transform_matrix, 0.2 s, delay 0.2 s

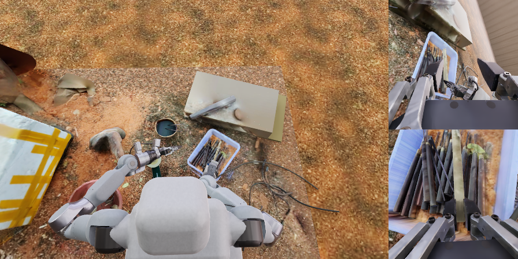R 369 -179 65, 52 -19 -83, -37 -93 -2, 12. L 435 25 277, 42 -83 -37, -28 -50 82, 54. Camera -12 -34 1569, 39 -2 -92, -3 -100 1
right matrix: 0.771 -0.371 0.517 0.369 -0.320 -0.928 -0.190 -0.179 0.550 -0.019 -0.835 0.065; gripper: 0.012
left matrix: 0.866 -0.278 0.416 0.435 0.237 -0.504 -0.830 0.025 0.440 0.818 -0.371 0.277; gripper: 0.054

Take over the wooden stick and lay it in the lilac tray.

right matrix: 0.777 -0.377 0.505 0.367 -0.314 -0.926 -0.208 -0.183 0.546 0.003 -0.838 0.054; gripper: 0.000
left matrix: 0.866 -0.280 0.414 0.435 0.232 -0.508 -0.830 0.025 0.443 0.815 -0.374 0.276; gripper: 0.055
